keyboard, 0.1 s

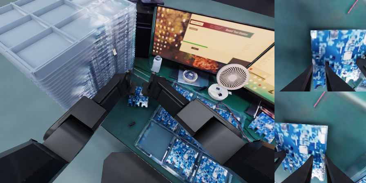R 60 626 347, -21 97 13, 97 22 -10, 23. L -35 630 355, 23 97 7, 97 -22 -13, 23. Base. Camera 677, 0 86 51, 100 0 0

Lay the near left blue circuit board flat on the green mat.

R> f5 w1 x1 L> d1 f6 w1 x1
